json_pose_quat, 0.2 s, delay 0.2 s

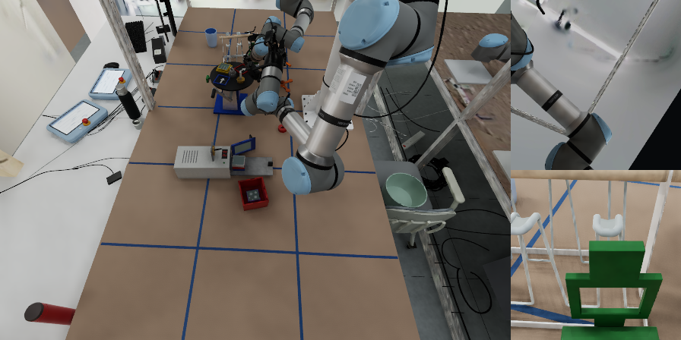R 420 -330 96, 17 -68 -71, -97 -24 0, 64. L 309 96 493, -12 -94 31, 50 21 84, 72. Camera 377 1107 1048, 1 -55 -83, -100 -3 1
{"right": {"position": [0.420, -0.330, 0.096], "rotation": [0.233, 0.729, -0.569, 0.301], "gripper": 0.064}, "left": {"position": [0.309, 0.096, 0.493], "rotation": [0.770, 0.579, 0.105, -0.245], "gripper": 0.072}}

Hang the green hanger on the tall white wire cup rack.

{"right": {"position": [0.423, -0.347, 0.096], "rotation": [0.234, 0.729, -0.569, 0.301], "gripper": 0.024}}
